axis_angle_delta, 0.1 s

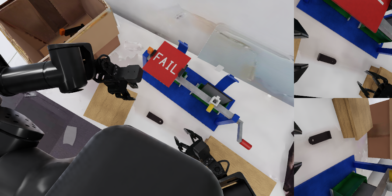R 235 -112 115, 32 75 -57, 92 -39 0, 48. L 281 150 234, 6 -52 -85, -95 -30 12, 44. Camera 159 20 966, 17 9 -98, 47 -88 0

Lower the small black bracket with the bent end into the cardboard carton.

right position: 0.0 0.0 0.0; gripper: 4.9
left position: -0.4 -1.7 -1.7; rotation: 0.22 -0.22 -0.95 2.5; gripper: 4.5
